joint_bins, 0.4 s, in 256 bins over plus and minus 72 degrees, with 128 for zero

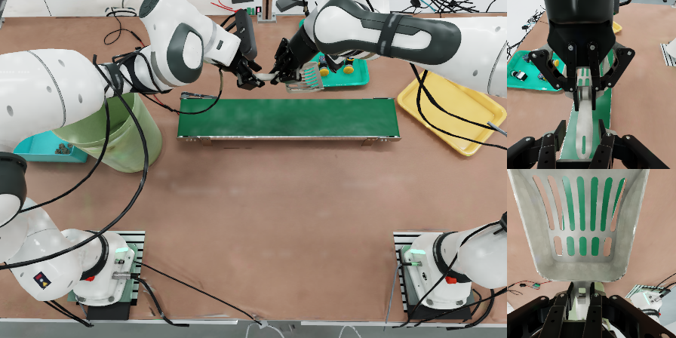R joints 22 14 18 -105 33 132 100, 472 -14 304, -10 54 -84, -99 -17 1, 24. L joints -46 6 5 -118 -44 146 72, 469 30 313, 9 -60 -80, -99 -15 0, 50. Camera -47 29 1034, 32 2 -95, 0 -100 -2

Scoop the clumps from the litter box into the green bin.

128 128 128 128 128 128 128 0 128 128 128 128 128 128 128 144
